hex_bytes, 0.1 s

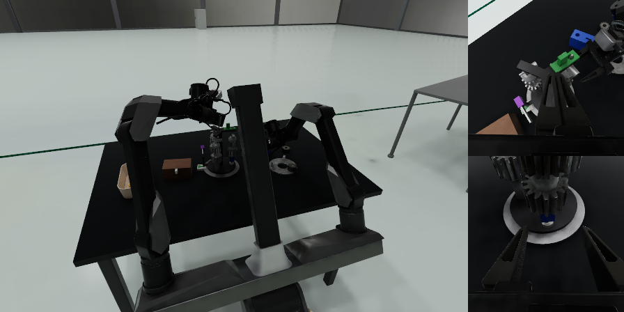R 42 600 992, -93 37 0, 1 2 100, 59. L -63 410 939, 34 50 79, 89 9 -45, 0. Camera 680, 0 53 85, 100 0 0

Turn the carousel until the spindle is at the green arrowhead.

81E8097B47AF7F781C5BF7EF7E588C8237D97CCFFF
